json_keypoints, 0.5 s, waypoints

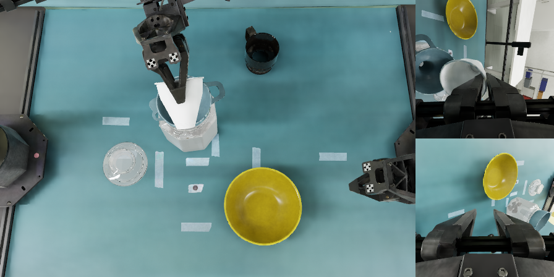R -75 -240 172, -1 54 -84, -2 84 54, 29. L 47 52 269, -75 -26 -61, -62 -7 78, 1. Camera -168 -15 779, 28 5 -96, 2 -100 -4
{"right": {"points": [-73.6, -304.1, 273.1, -74.5, -260.4, 158.7, -75.6, -219.0, 185.1]}, "left": {"points": [136.1, 83.5, 342.3, 40.0, 51.3, 277.1, 53.3, 52.8, 260.3]}}

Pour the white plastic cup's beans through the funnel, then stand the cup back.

{"right": {"points": [-79.6, -246.8, 305.4, -84.2, -207.3, 189.4, -68.9, -165.9, 213.8]}, "left": {"points": [141.8, 92.1, 367.9, 76.4, 69.2, 269.3, 94.9, 68.0, 259.5]}}
